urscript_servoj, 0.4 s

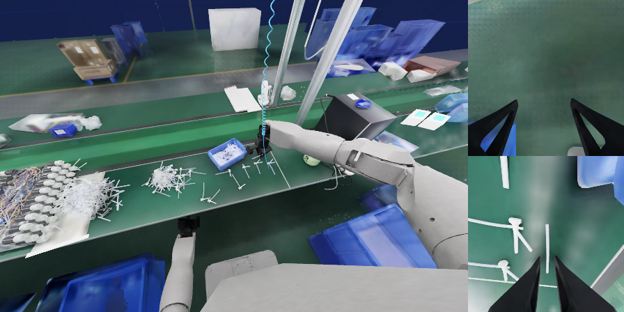R joints -59 -39 80 71 14 -19 72, 659 -225 13, 0 1 -100, 98 22 0, 23. L joints -8 7 -2 -61 -3 13 -1, 461 294 -320, 64 8 -76, -7 -98 -17, 89. Torso joints -309. Base. Head -12 53. Camera 169 47 710, 59 -12 -80, -20 -98 0
servoj([-1.0384, -0.6823, 1.4002, 1.2360, 0.2361, -0.3298, 1.2519]) # right
rq_move(189) # right
servoj([-0.1407, 0.1161, -0.0325, -1.0663, -0.0564, 0.2329, -0.0192]) # left
rq_move(3) # left
set_torso([-0.309])
set_base([0.000, 0.000, 0.0000])
set_head([-0.2057, 0.9234])

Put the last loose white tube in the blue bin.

servoj([-1.0351, -0.6789, 1.3995, 1.2323, 0.2401, -0.3310, 1.2557]) # right
rq_move(255) # right
set_base([0.000, 0.000, -0.0001])
